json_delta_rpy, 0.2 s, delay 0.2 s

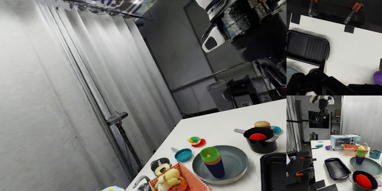R 317 92 366, -16 -9 -98, -25 97 -5, 88. Camera 345 449 519, 66 -75 -7, -70 -58 -43

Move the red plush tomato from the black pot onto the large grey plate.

{"arm": {"position": {"x": 6.8, "y": -17.5, "z": -7.6}, "rotation": {"roll": 0.4, "pitch": -0.5, "yaw": 1.6}, "grip": 0.76}}
